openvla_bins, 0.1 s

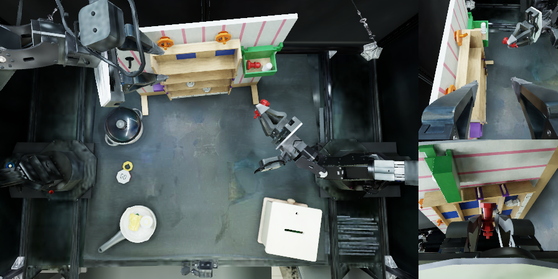R 140 -73 653, -71 -67 21, 3 27 96, 18. L -88 -134 441, 81 -7 59, 15 99 -8, 39. Camera 855, 1 -11 -99

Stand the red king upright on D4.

125 126 125 122 117 137 0 128 128 129 128 128 128 170
